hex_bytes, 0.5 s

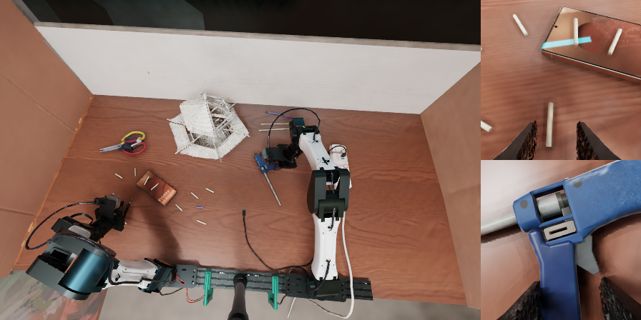R 154 900 375, -42 90 -9, -16 2 99, 38. L -440 870 193, 25 61 75, 95 -2 -31, 24. Camera 914, 0 92 40, 100 0 0

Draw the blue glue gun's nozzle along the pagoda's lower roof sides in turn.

7F77FC7FC80D8E780A957800800800800800800C0C
